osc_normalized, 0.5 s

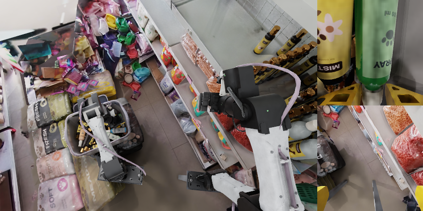R 272 -154 7, 47 0 -88, 2 -100 1, 94. L 330 331 -603, 13 -38 -92, 56 -73 39, 24. Camera 17 46 524, 39 2 -92, 9 -100 2

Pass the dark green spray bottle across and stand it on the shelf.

[0.000, 0.000, 0.000, 0.000, 0.000, 0.000, -1.00, 0.005, -0.001, 0.003, -0.011, -0.012, 0.005, 1.00]
